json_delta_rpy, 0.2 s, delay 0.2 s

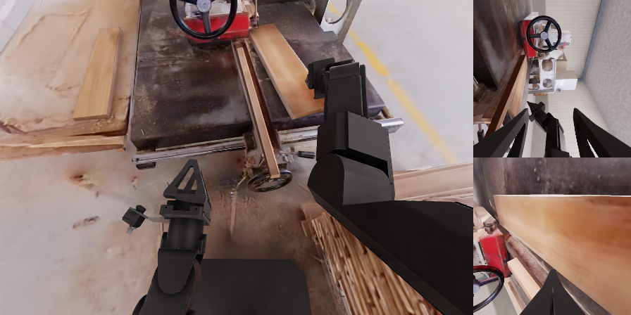R 773 -206 86, 72 20 -67, -64 -19 -75, 0. L 393 103 195, 100 -5 7, -7 0 100, 49. Base. Camera 218 25 548, 50 0 -87, 0 -100 0

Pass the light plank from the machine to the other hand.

{"right": {"position": {"x": -0.9, "y": -1.2, "z": -3.1}, "rotation": {"roll": 0.3, "pitch": 0.1, "yaw": -0.3}}, "left": {"position": {"x": 0.0, "y": 1.4, "z": -2.8}, "rotation": {"roll": 0.0, "pitch": 0.1, "yaw": 0.2}}}
